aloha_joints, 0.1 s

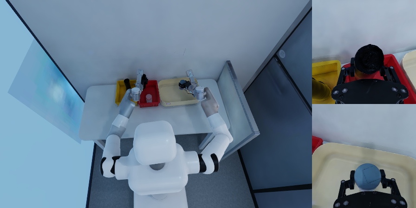R joints 48 38 -38 -75 51 41 1, 674 -225 161, 79 30 -54, 35 -94 -1, 49. L joints -49 8 35 -69 -41 38 21, 714 100 180, 89 -16 -42, -17 -99 1, 43. Camera -145 1 1220, 51 0 -86, -2 -100 -2
[-0.851, 0.145, 0.617, -1.211, -0.714, 0.668, 0.374, 0.61, 0.835, 0.661, -0.669, -1.316, 0.898, 0.718, 0.025, 0.70]

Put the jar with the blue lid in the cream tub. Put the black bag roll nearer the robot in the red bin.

[-0.838, 0.156, 0.658, -1.173, -0.722, 0.613, 0.368, 0.31, 0.803, 0.654, -0.696, -1.260, 0.871, 0.641, 0.052, 0.54]
